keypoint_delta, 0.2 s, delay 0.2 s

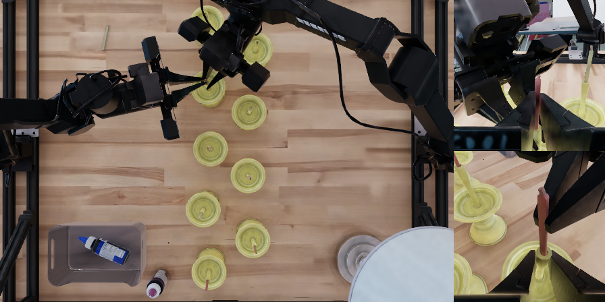R -39 741 141, -48 60 -64, -79 2 61, 10. L -52 697 132, 97 11 23, 22 9 -97, 3. Camera 852, 0 100 0, 100 0 0

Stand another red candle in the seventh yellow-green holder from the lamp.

R500500501495500504506500495 L500505505499498502501501493
